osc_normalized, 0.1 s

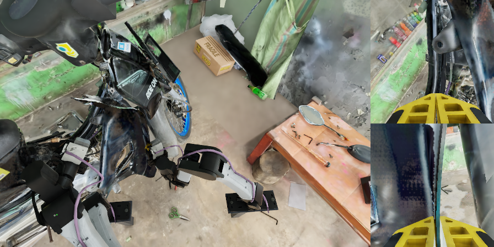R 277 130 40, 84 54 -9, 53 -84 -14, 3. L 177 319 301, 96 -2 -27, -17 -82 -54, 0. Camera -139 -36 908, 52 -2 -85, -7 -100 -2

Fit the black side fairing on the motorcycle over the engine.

[0.016, -0.002, 0.003, 0.000, 0.000, 0.000, 1.00, 0.000, 0.000, 0.000, 0.000, 0.000, 0.000, 1.00]
